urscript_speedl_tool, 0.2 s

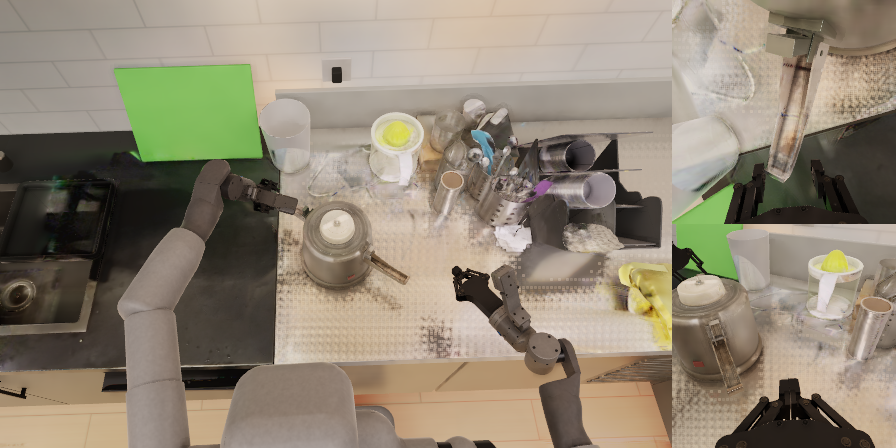R 266 1008 417, -51 26 82, 85 0 53, 0. L -189 1098 671, 32 87 37, -30 46 -84, 45. Camera 1222, -1 88 47, 100 1 0

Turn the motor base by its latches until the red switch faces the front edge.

speedl(in_tool([0.000, 0.000, 0.000, 0.00, 0.00, 0.00]), a=5) # right
rq_move(255) # right
speedl(in_tool([-0.001, 0.002, -0.008, 0.00, 0.00, 0.00]), a=5) # left
rq_move(101) # left
